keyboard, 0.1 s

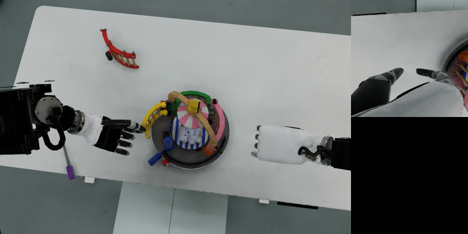R 224 665 102, 8 99 -8, -98 9 16, 21, tips -25 137 200, -32 175 214, -39 127 163, -60 130 156, -82 134 150. L -88 661 167, 99 6 14, -6 100 -1, 9, tips 28 121 188, 30 167 199, 37 127 148, 58 132 142, 80 136 135. Camera 773, -1 96 29, 100 1 0

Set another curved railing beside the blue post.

R> z4 index 0 1 0 L> x9
